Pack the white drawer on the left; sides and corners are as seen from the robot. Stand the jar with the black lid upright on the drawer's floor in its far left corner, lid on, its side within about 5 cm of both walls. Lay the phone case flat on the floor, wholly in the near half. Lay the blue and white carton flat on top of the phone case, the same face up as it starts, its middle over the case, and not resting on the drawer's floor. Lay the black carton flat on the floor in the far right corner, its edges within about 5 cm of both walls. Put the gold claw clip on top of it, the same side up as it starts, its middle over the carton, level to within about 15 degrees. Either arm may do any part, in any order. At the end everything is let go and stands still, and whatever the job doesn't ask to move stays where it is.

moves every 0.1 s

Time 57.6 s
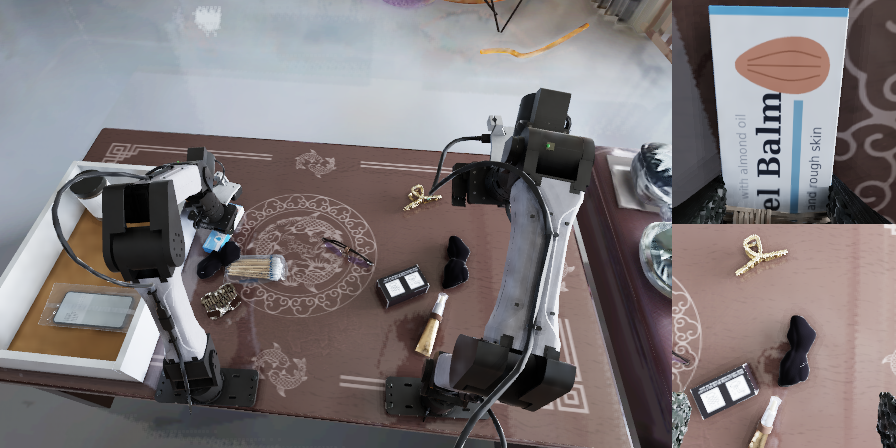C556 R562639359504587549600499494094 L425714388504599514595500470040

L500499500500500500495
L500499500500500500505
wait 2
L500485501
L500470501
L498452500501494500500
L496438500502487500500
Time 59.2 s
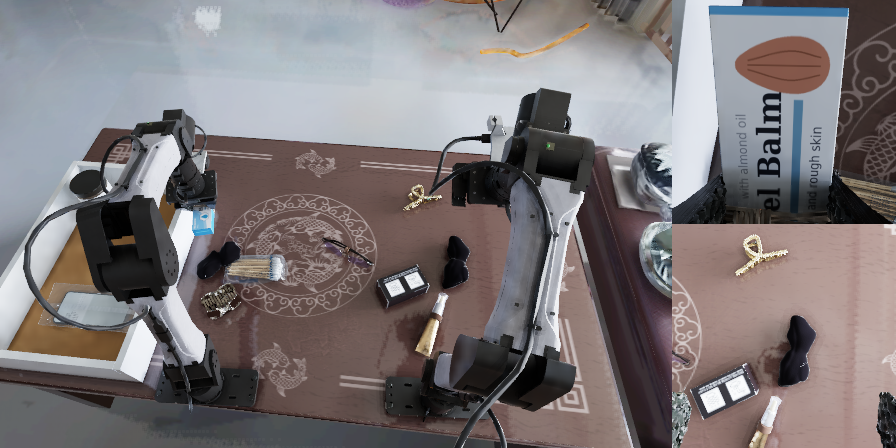C556 R562639359504587549600499494094 L420684384498599513598500520041

L462472472503469501500
L460477469502470501500
L470484474501478501500
L471493470500480501500
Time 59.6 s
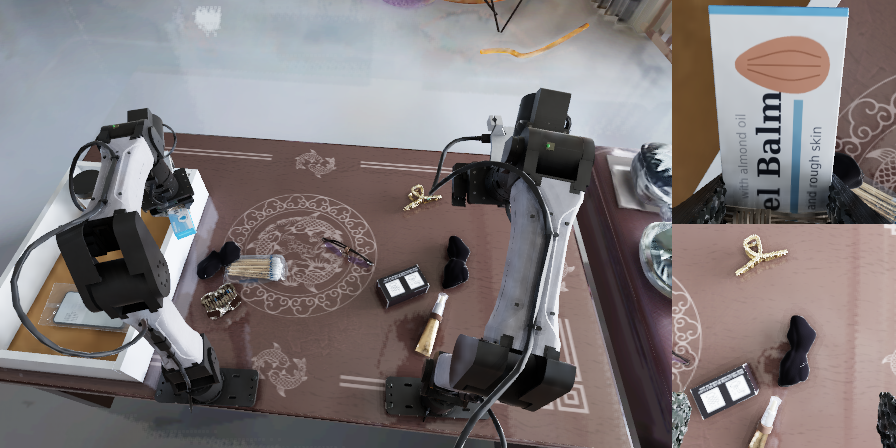C556 R562639359504587549600499494094 L409679378493599515590499544041

L471498468499480501500
L472498470500482501500
L468495471501480502500
L467495470502478502500
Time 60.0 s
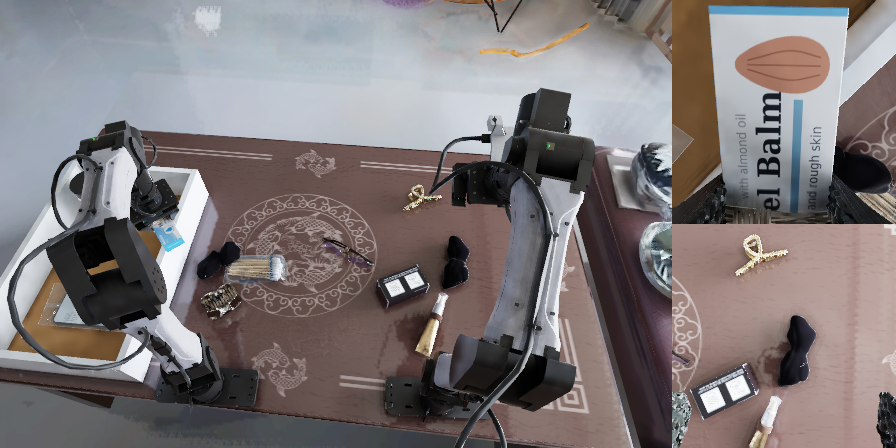C556 R562639359504587549600499494094 L401680369491599511579500562041

L474496476502482502500
L471496475502481502500
L470497474502480502500
L474497477501483502500
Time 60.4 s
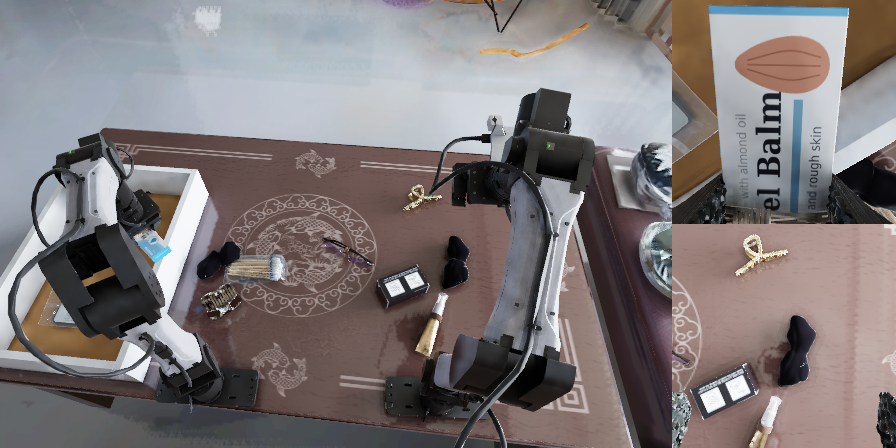C556 R562639359504587549600499494094 L392681361490599508565501576041

L471497475502481502500
L470497474502481503500
L473497476502483503500
L470498475502481503500
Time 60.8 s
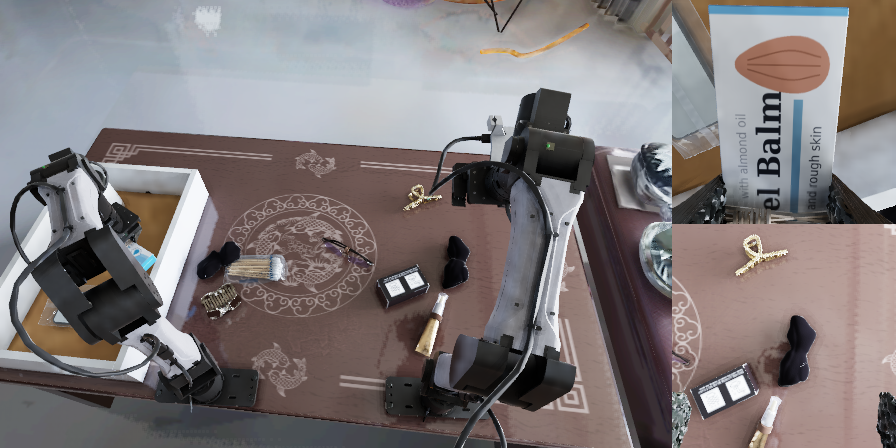C556 R562639359504587549600499494094 L384682354489599504550502587041

L468500475503480504500
L472501478503483504500
L470504477502481504500
L469506478502479504500
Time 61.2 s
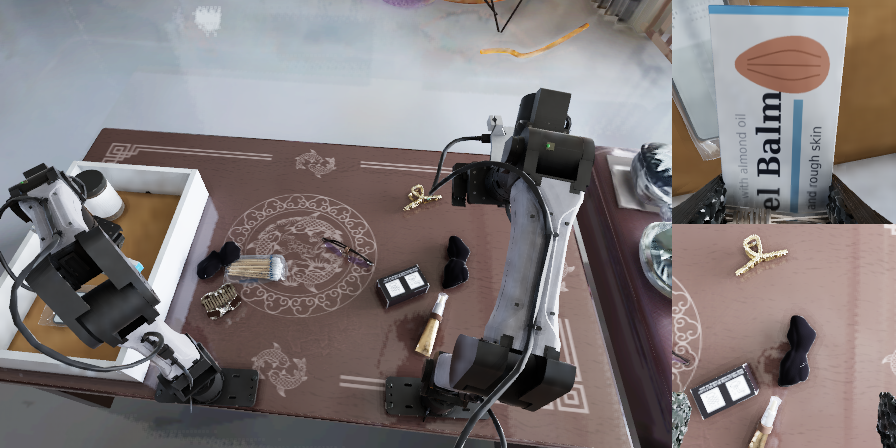C556 R562639359504587549600499494094 L377684347488599502533502594041

L466514476502480504500
L466523475501483503500
L468530477501488503500
L476523486501493503500
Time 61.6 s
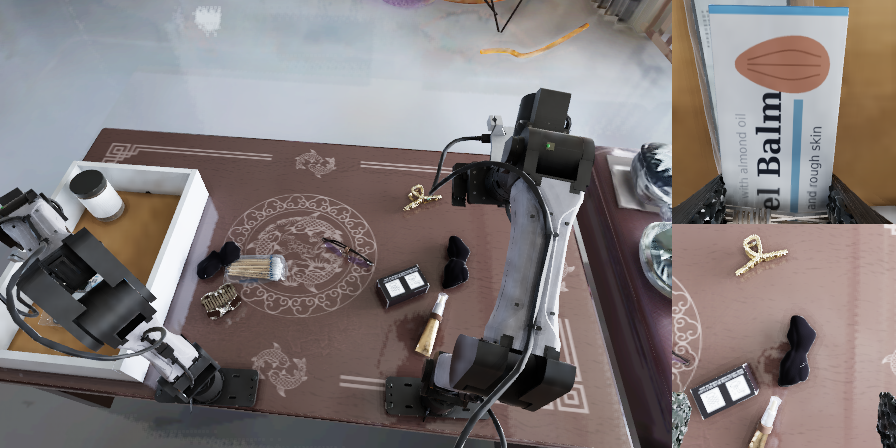C556 R562639359504587549600499494094 L369690338487599501516501599041

L476526488501495503500
L476528489501496503500
L476532487500496503500
L481527489500497502500
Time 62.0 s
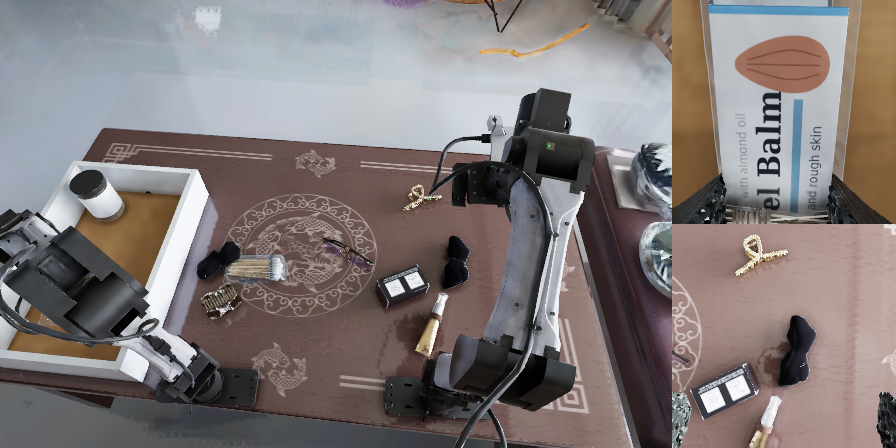C556 R562639359504587549600499494094 L364699335487599500509501600041

L484522494
L486519496501500503500
L488519495
L491517494
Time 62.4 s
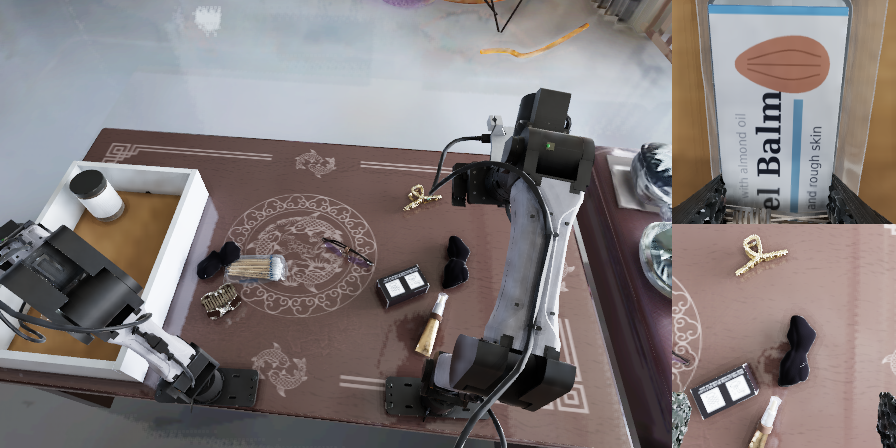C556 R562639359504587549600499494094 L361704334486599500508501600041

L492514495
L493513496
L494514497
L496515496
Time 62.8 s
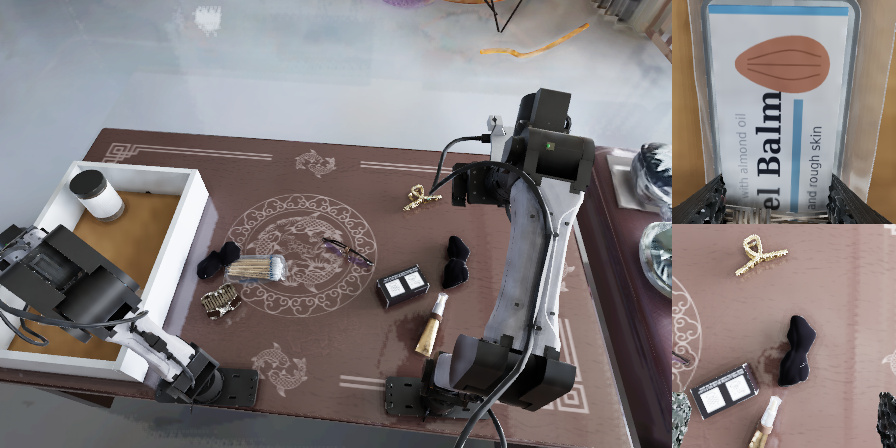C556 R562639359504587549600499494094 L361707334485599501508501600041

L496515496
L496513496
L495510496
L495507496
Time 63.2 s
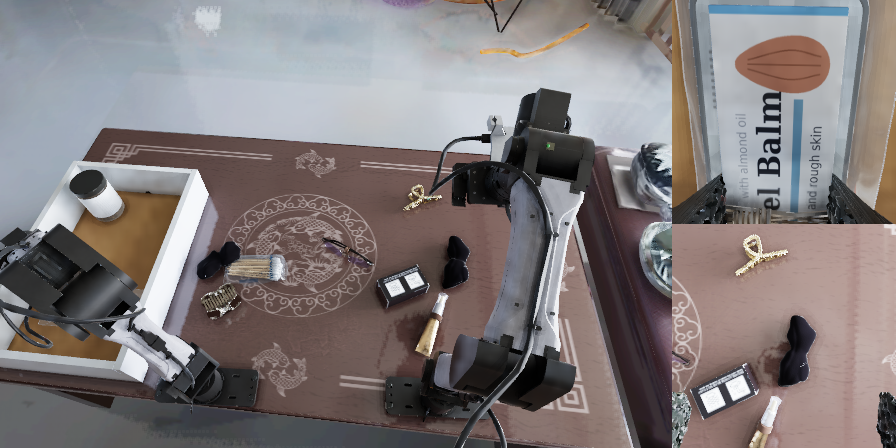C556 R562639359504587549600499494094 L361709334485599501508500600041

L496506495
L497505495
L497505495
L497505494
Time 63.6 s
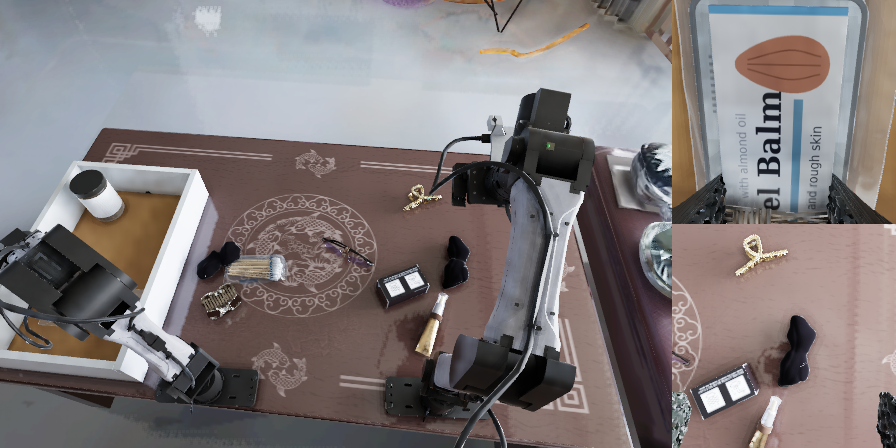C556 R562639359504587549600499494094 L360709334485599501508500600041

L498505495
L499503497
L499502499
L499502499
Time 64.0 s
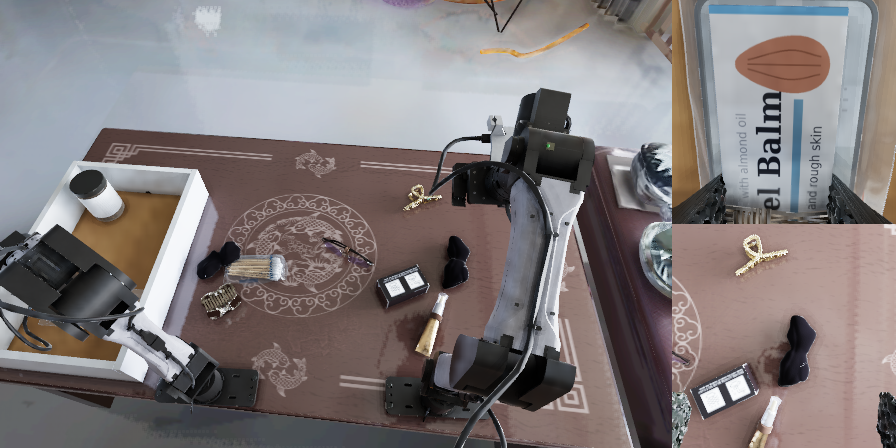C556 R562639359504587549600499494094 L360710333485599501509500600041

L500502499
L500502499
L500502499
L500502499
L500502499
L500502499
L500502499
hold
L500502499499499500522
L500502499499499500522
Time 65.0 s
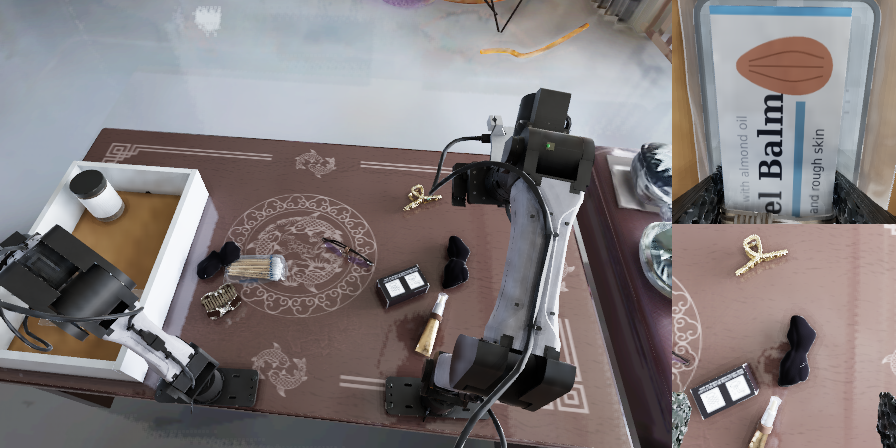C556 R562639359504587549600499494094 L360711332484599500509501600054

L500500499499499500514
L501499502
L501499502
L501499502
L501499502
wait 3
L502485500
L503471500500500500500
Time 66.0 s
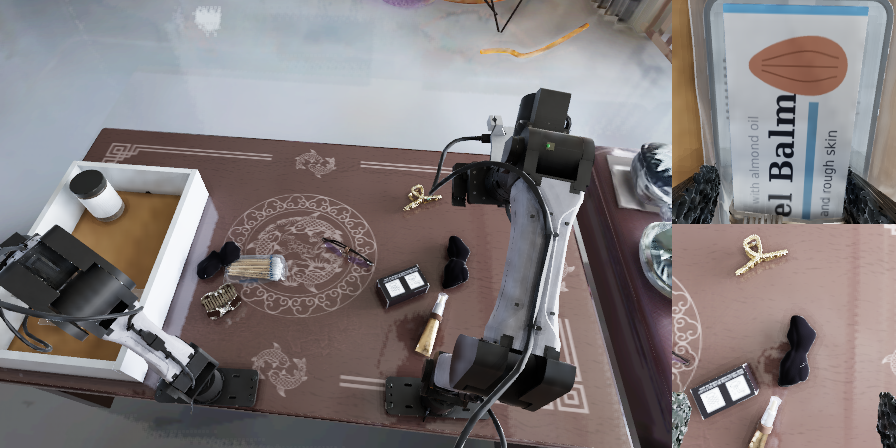C556 R562639359504587549600499494094 L360710332485599499508502600061

L512453502501509501500
L522438504502517502500
L533434505503524502500
L538435505503528502500
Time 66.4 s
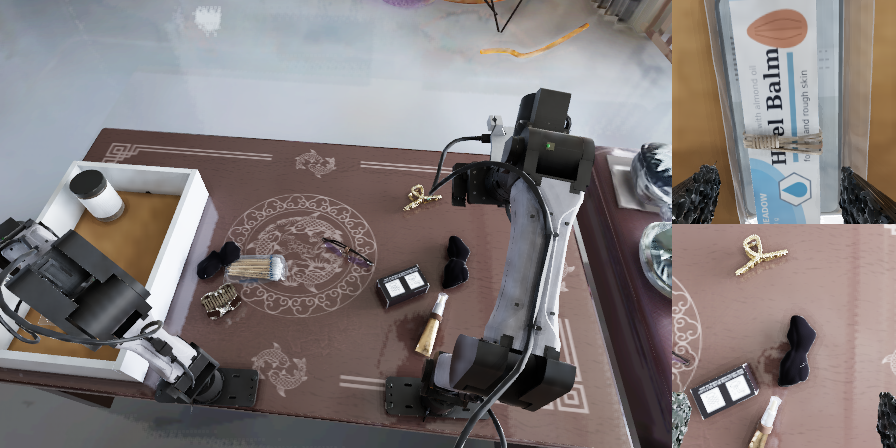C556 R562639359504587549600499494094 L364698333483598501520503598061

L544449504502529500525
L548460503502529499525
L540470503502524498513
L543477502503522498500
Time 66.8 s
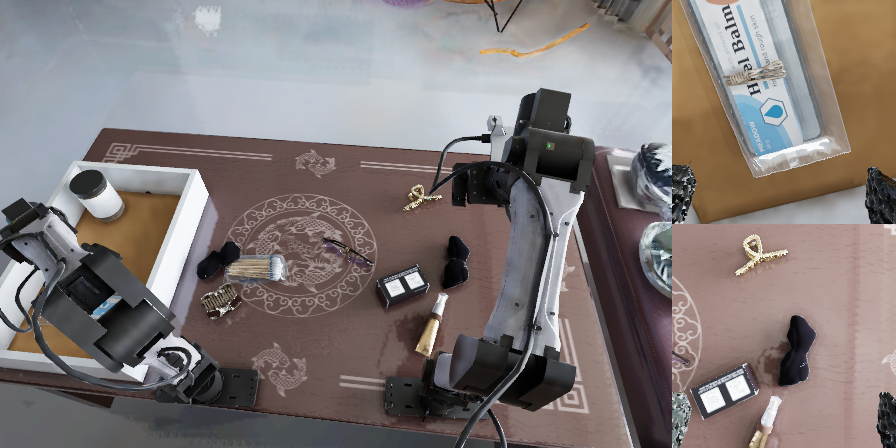C556 R562639359504587549600499494094 L374688335482598504543504590085

L548483501503522498500
L551485502503521498500
L554488501503521498500
L554491500503520498500
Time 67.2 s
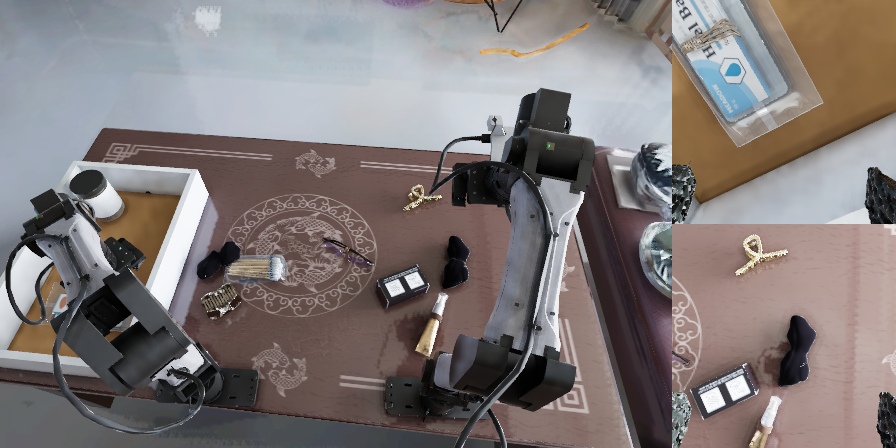C556 R562639359504587549600499494094 L387685337483598508560504580085

L554495499503520497500
L554495498503520497500
L554495498503520497500
L550496498503519497500
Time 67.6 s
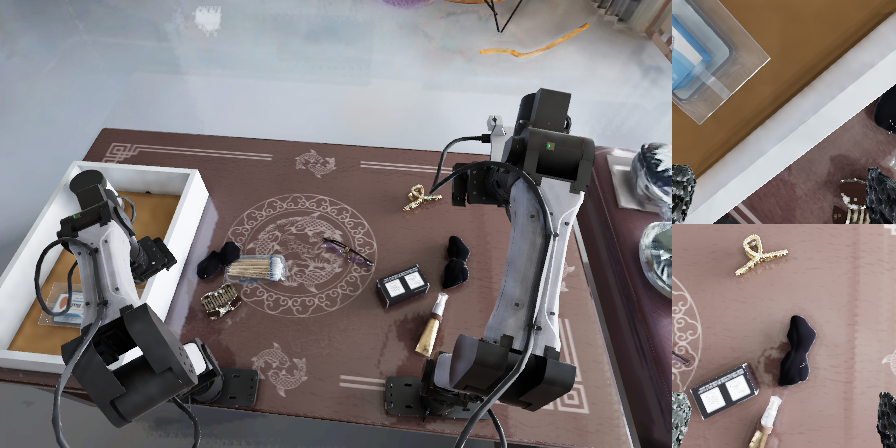C556 R562639359504587549600499494094 L402685339485598512576504565085

L549497497502518497500
L549498496502517497500
L547498496502515497500
L546497494502515498500
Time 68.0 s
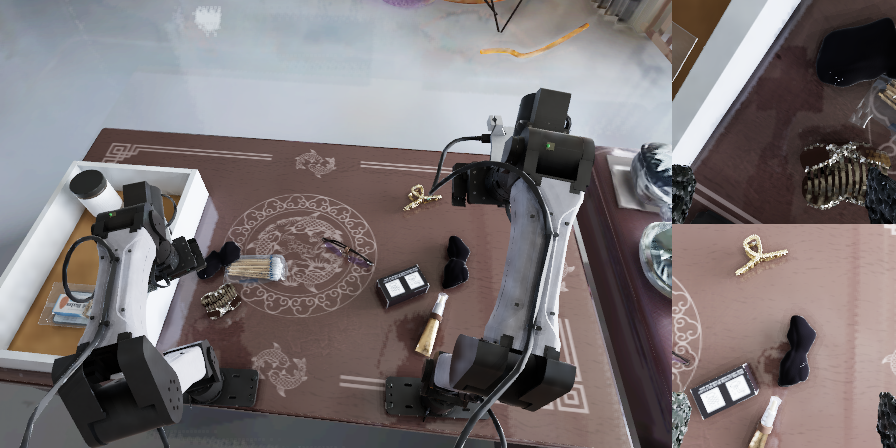C556 R562639359504587549600499494094 L416685341489598515588503547085

L546497494502515498500
L542498494502514498500
L541498493502513498500
L540498493502513499500
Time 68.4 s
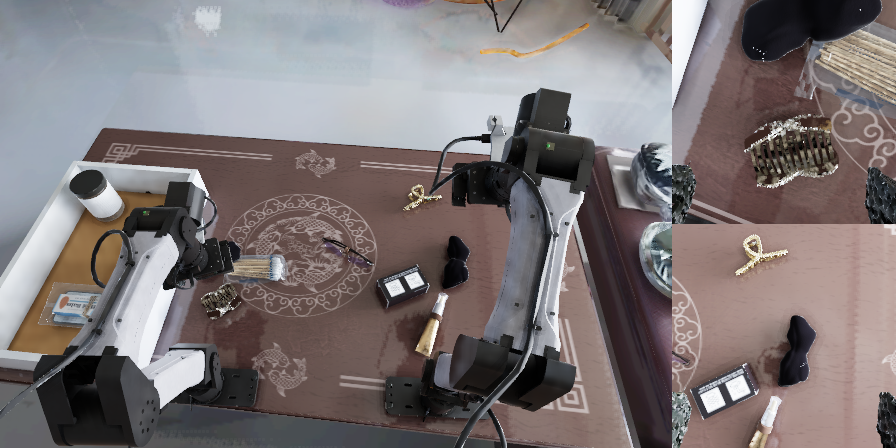C556 R562639359504587549600499494094 L431685342493598518596502529085

L538498494502513499500
L538498495502513499500
L538499497502513499500
L537499498502513499500
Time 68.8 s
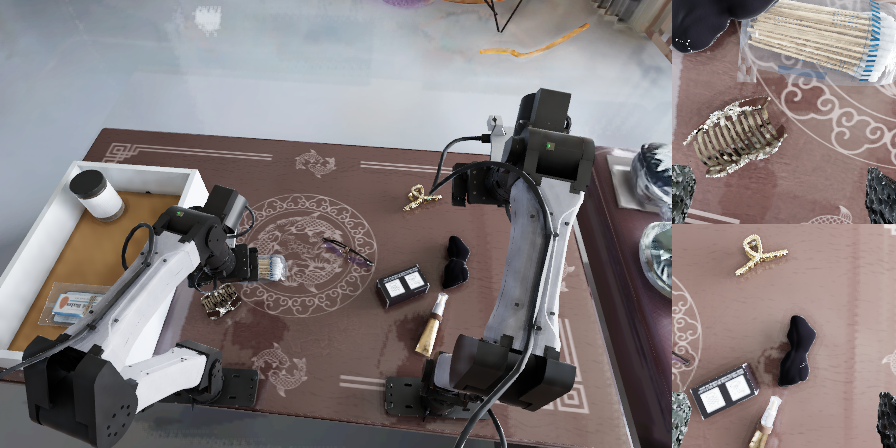C556 R562639359504587549600499494094 L443686341496598518599502513085

L538498501502514499500
L541495505504514498500
L541492508505514496500
L544489511507515495500
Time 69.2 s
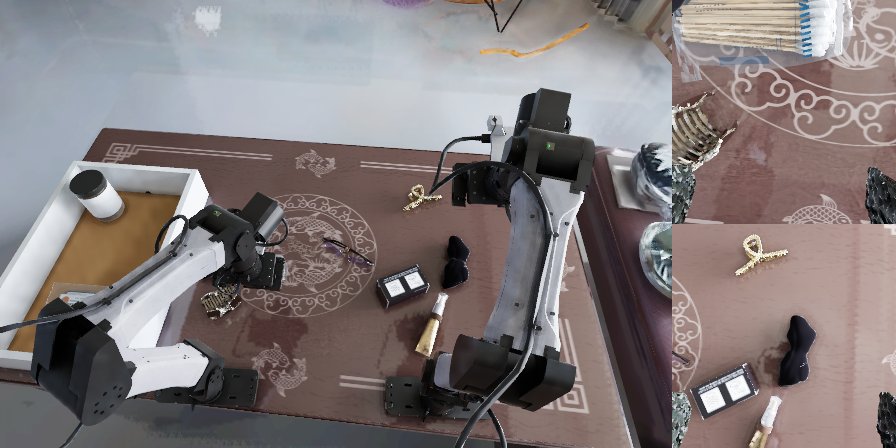C556 R562639359504587549600499494094 L456689340496599515600505493085

L546487512507515494500
L545488511506515494500
L547488510506516494500
L549488510506517494500
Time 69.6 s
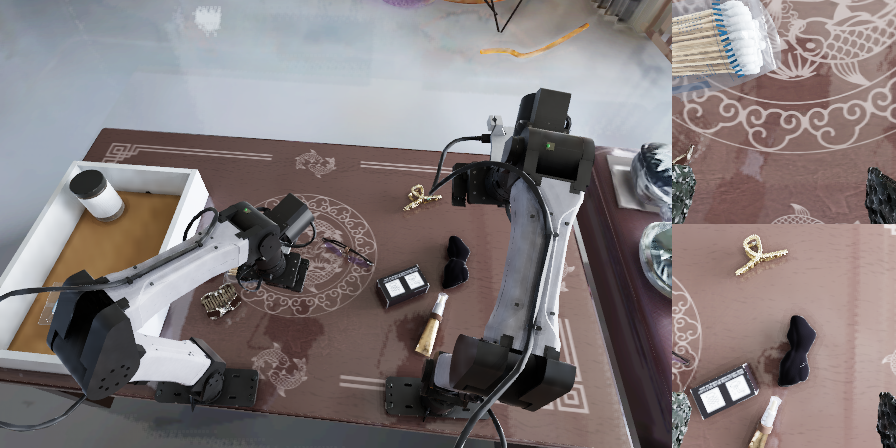C556 R562639359504587549600499494094 L468690341500599516597504477085

L548488509505517494500
L549488509505519494500
L550488508505520494500
L548488507504520494500
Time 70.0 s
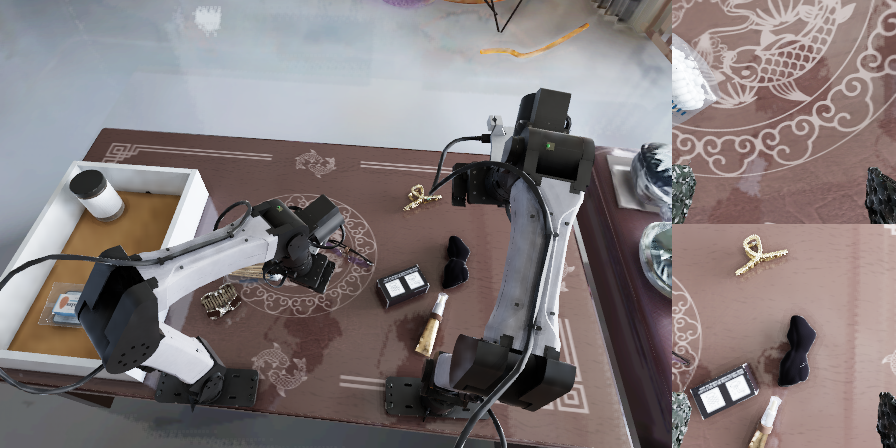C556 R562639359504587549600499494094 L481690343503598517592504461085

L550488507504520493500
L551488506503520493500
L552488504503521493500
L555490503502522493500
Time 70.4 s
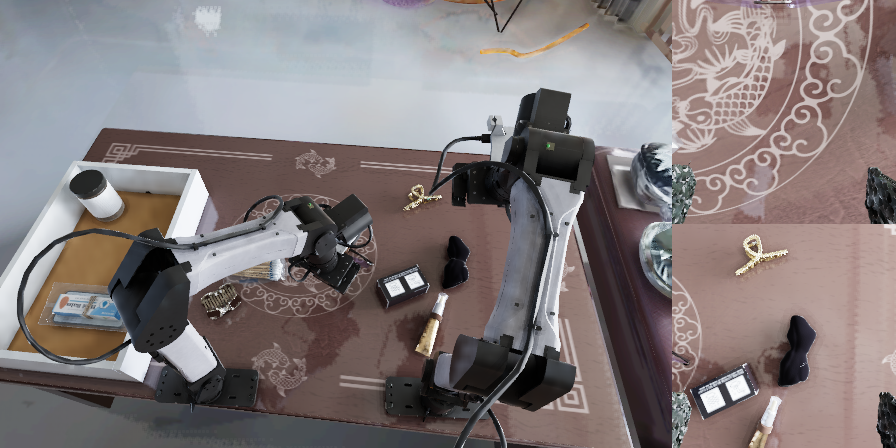C556 R562639359504587549600499494094 L494691346506598518584505446085

L555492502502522493500
L552492502501521493500
L553494501501522493500
L554495501500523493500
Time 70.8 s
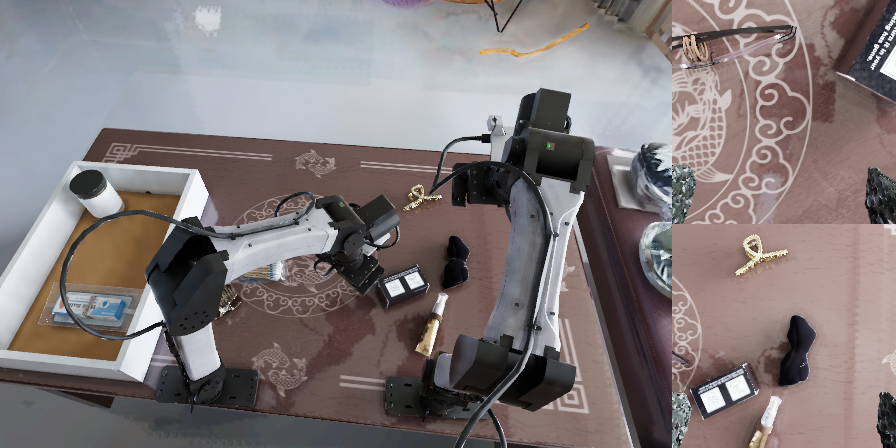C556 R562639359504587549600499494094 L507694347509598517573505431085

L550495500500522493500
L547496498500522493500
L542496498500521493500
L540495498500519492500
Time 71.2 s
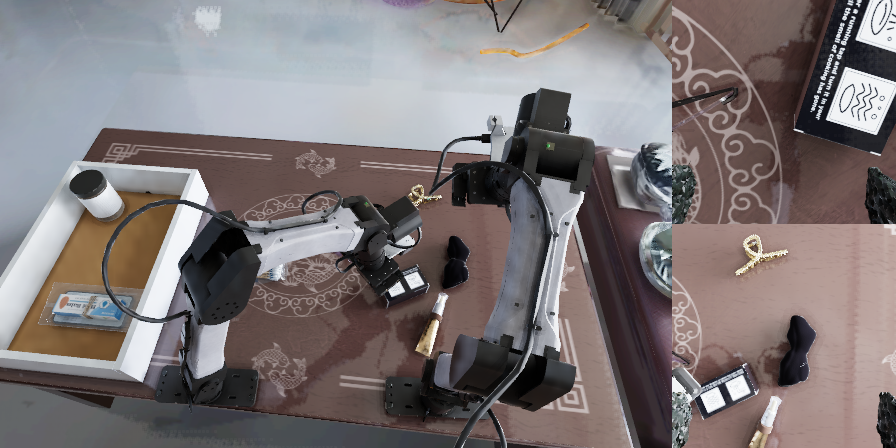C556 R562639359504587549600499494094 L517697348512598515561505421085

L536494498500517492500
L528492497500513493500
L526490496499512493500
L525490496499511493500
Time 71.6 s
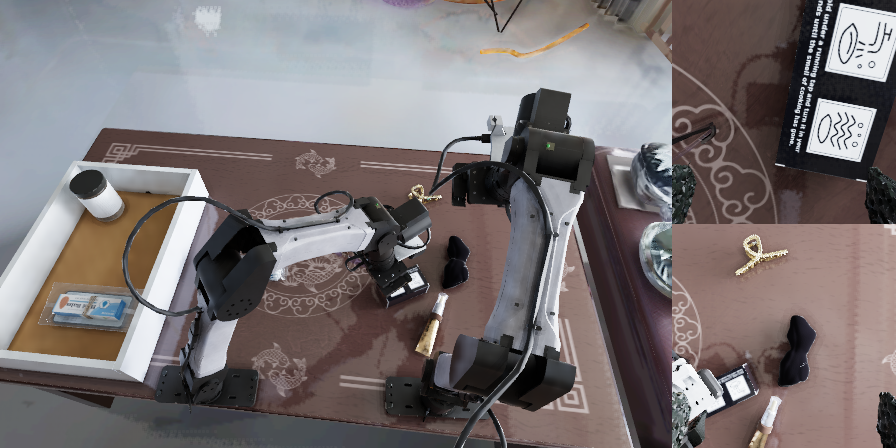C556 R562639359504587549600499494094 L523699349514598513552504414085

L525491496499510493500
L523492496499510493500
L523492496499510493500
L523491496499509493500
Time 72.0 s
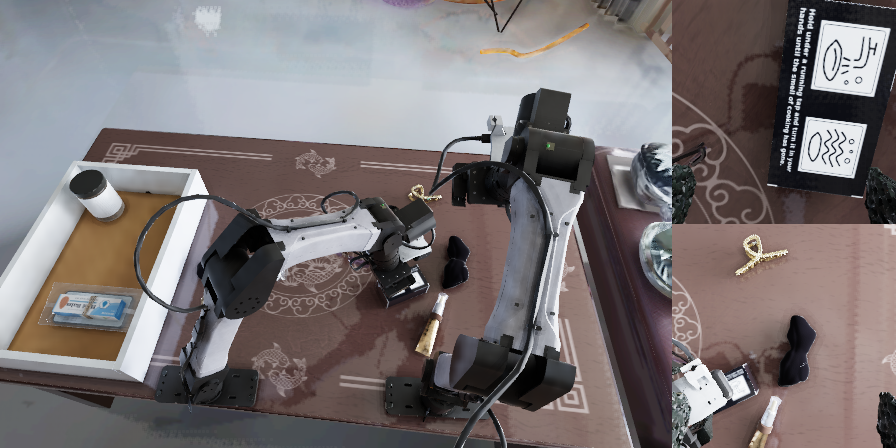C556 R562639359504587549600499494094 L525701349515598512547504412085

L523490496499509493500
L521489496499508493500
L518488495499506493500
L516487495499505493500
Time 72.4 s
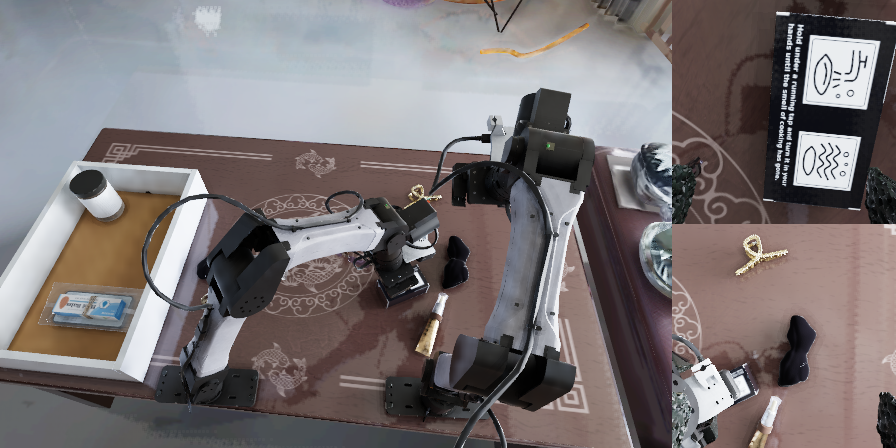C556 R562639359504587549600499494094 L527701349515598511544503410085

L515487496499505493500
L515487496499505493500
L515487496499505494500
L513488496500504494500
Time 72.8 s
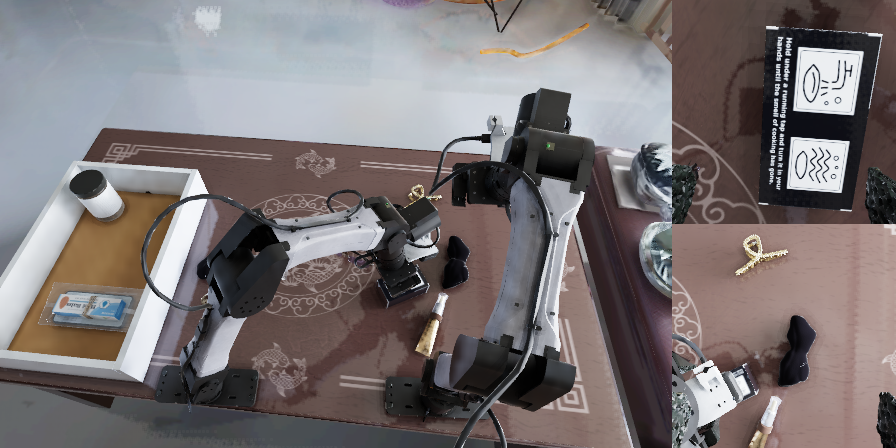C556 R562639359504587549600499494094 L530700349519598511542502409085

L509492497500502496500
L503496498
L500497500
L499497501
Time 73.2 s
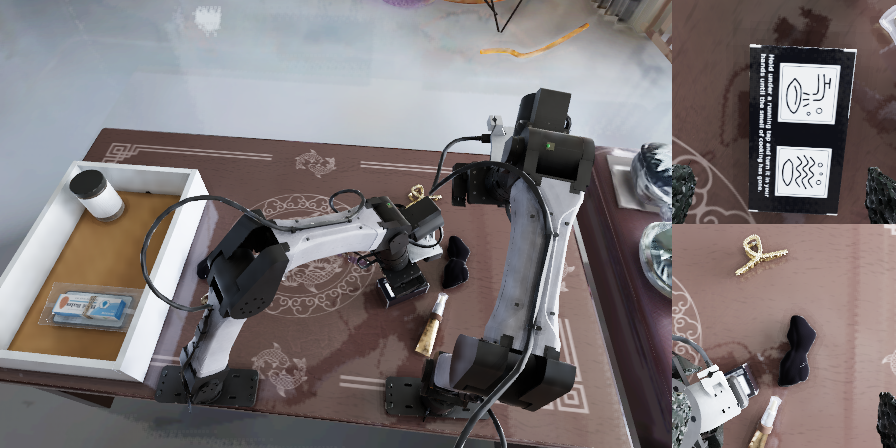C556 R562639359504587549600499494094 L531699348521597510541500409085

L499497501
L499497501
L499497501
L499497501
L499497501
L499497501
L499498501
L499498501
L502507499
L505515498500501500500
L505516498
L504523496
L502530495
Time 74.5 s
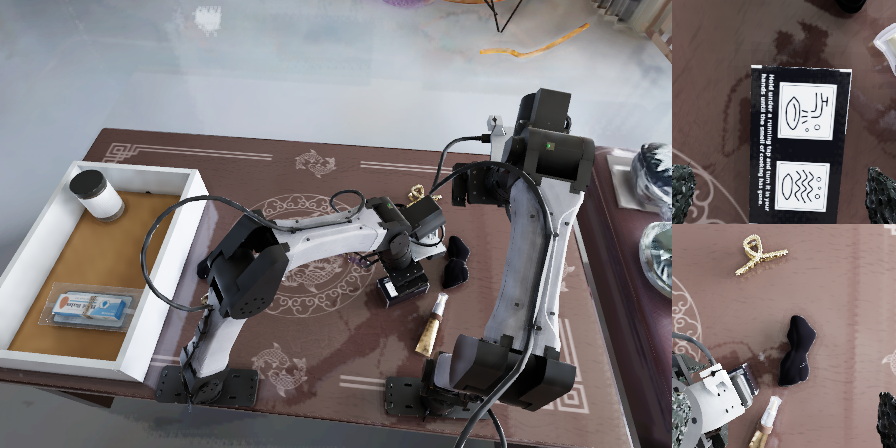C556 R562639359504587549600499494094 L534698349525596512540501408085

L501534495499501503500
L499534495498500504500
L499535496498500505500
L498535496498500505500
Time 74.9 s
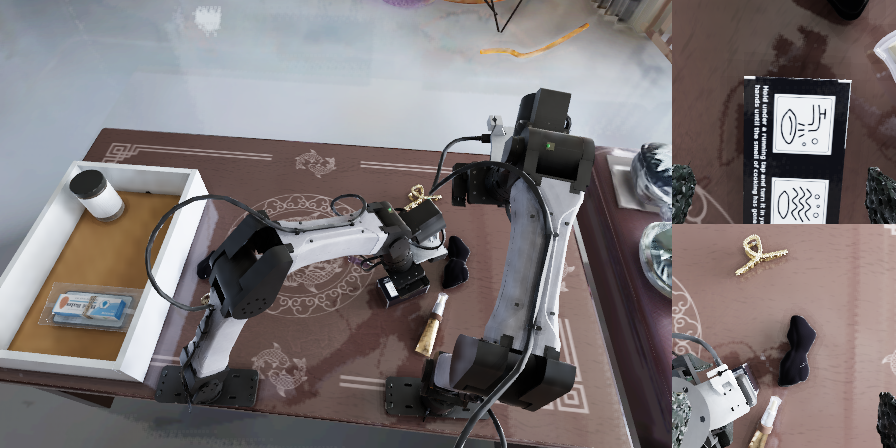C556 R562639359504587549600499494094 L535701349526596512540501408085

L497535496498500506500
L497535495497500506500
L497535496498500506500
L496534496498500505500
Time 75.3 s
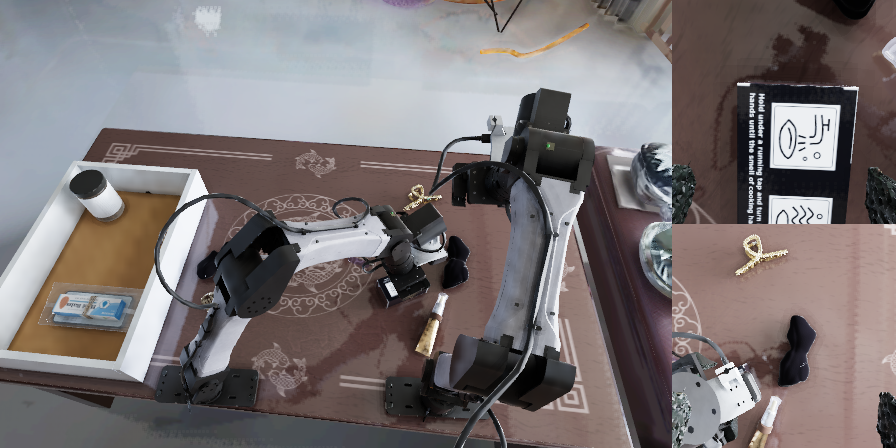C556 R562639359504587549600499494094 L536704349526596512540501408085

L496530495498500505500
L494528495498500505500
L494526495498500506500
L493526495497500506500
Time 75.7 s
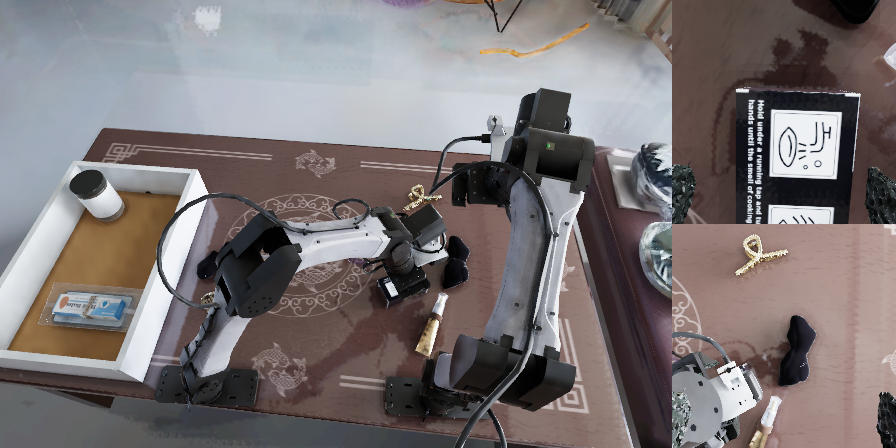C556 R562639359504587549600499494094 L536705350527596512540501408085

L493526494497500506500
L493526494497500506500
L493523495498500506500
L495515496499500504500
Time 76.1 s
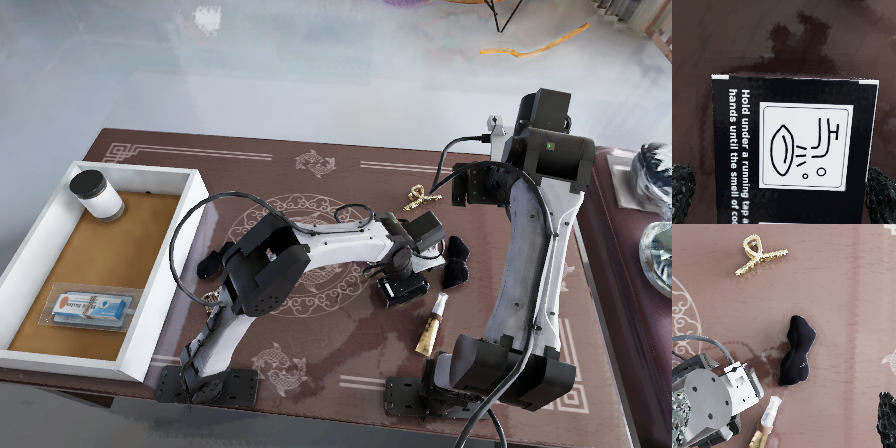C556 R562639359504587549600499494094 L535711348522597510539500408085

L498505499
hold
L500498501
L500498501
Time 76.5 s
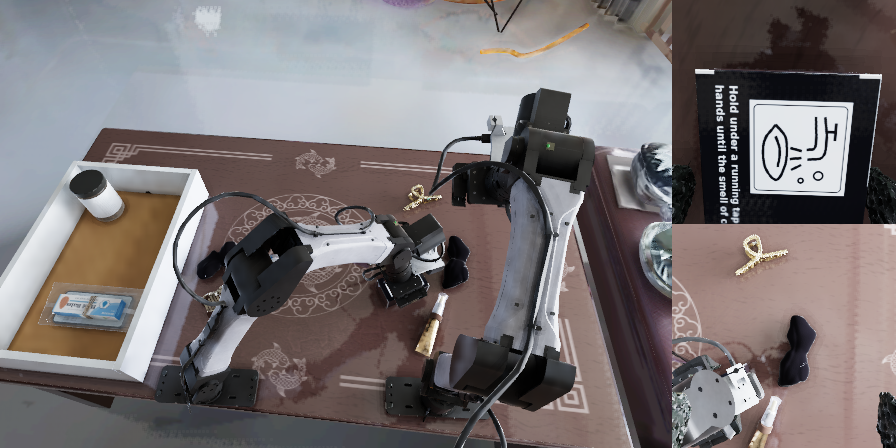C556 R562639359504587549600499494094 L535712348522597509539500408085

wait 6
L500499500500500500495
L500499500500500500495
L500499500500500500490
L500499500500500500490
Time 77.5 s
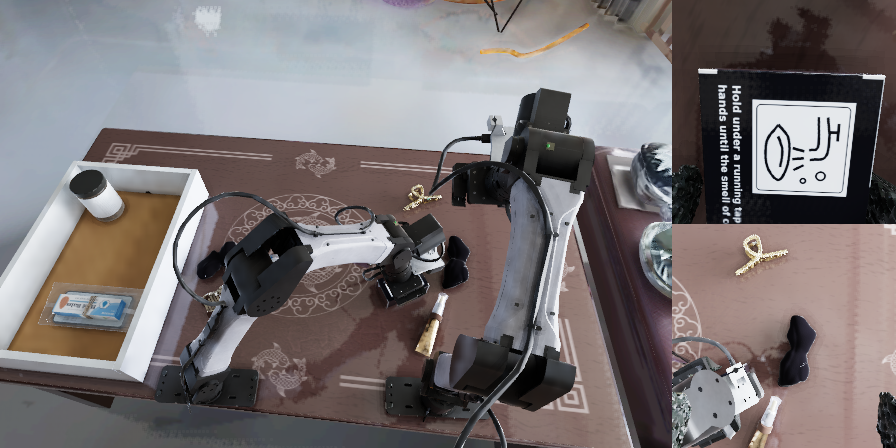C556 R562639359504587549600499494094 L535712348521597510539500408076

L500499500500500500490
L500499500500500500490
L500499500500500500490
L500499500500500500490
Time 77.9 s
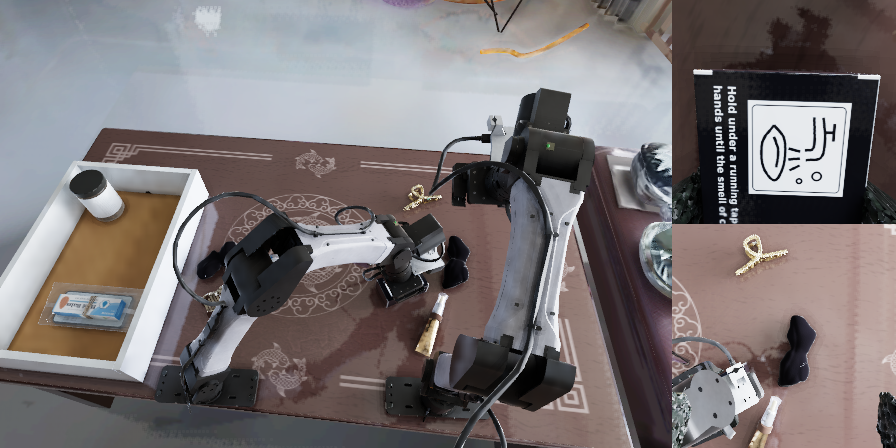C556 R562639359504587549600499494094 L535712348521597510539500408063

L500499500500500500490
L500499500500500500490
L500499500500500500490
L500499500500500500495
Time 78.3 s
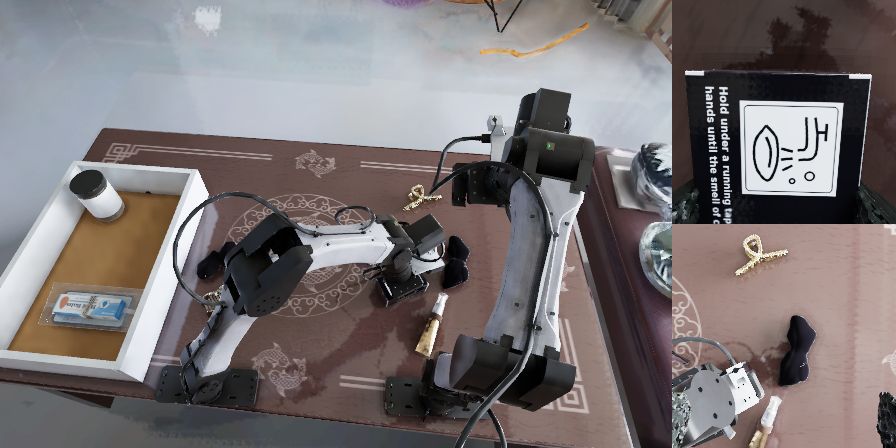C556 R562639359504587549600499494094 L535712348521597510539500408057

L500499500500500500495
L500499500500500500495
L500499500500500500505
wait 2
L500484500
L500469500
L485454507500495499500
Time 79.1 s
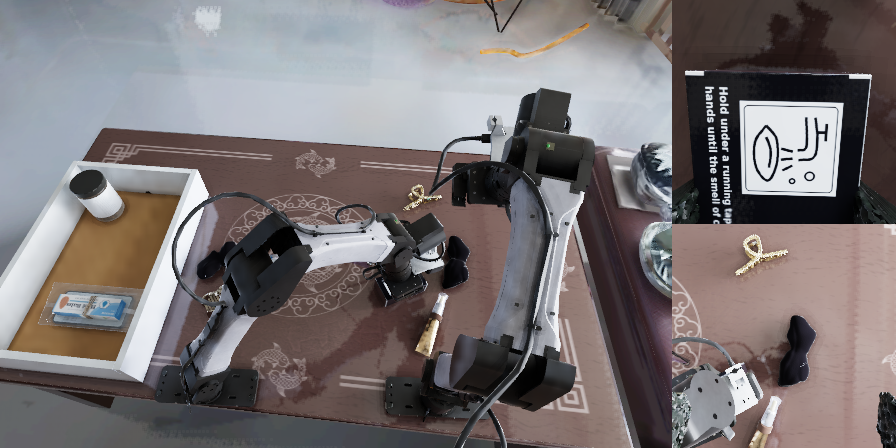C556 R562639359504587549600499494094 L534710348520598509540500408057

L471444513501491498500
L459448517501488497500
L452459520501487498500
L448476519500487500500
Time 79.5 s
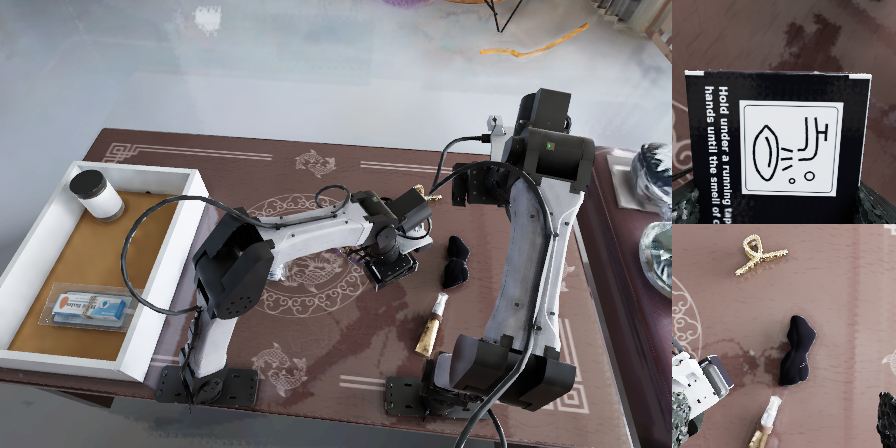C556 R562639359504587549600499494094 L525696352523597513549500413057

L460490512499491502500
L461493510499493502500
L461490512500493500500
L454486515501493499500
